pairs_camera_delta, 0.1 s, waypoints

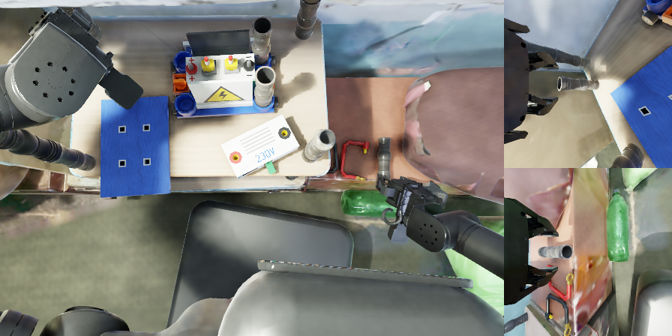R 425 35 995, 4 -36 93, -100 -8 1, 63. L -374 -233 609, -58 -30 76, -58 80 -13, 62. Camera 730, 0 -16 -99

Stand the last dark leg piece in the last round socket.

R: position x=+1 y=-4 z=+19 grip=-1 | L: position x=-10 y=-2 z=+17 rotation rx=+0.1 ry=-0.1 rz=-0.2 grip=+1
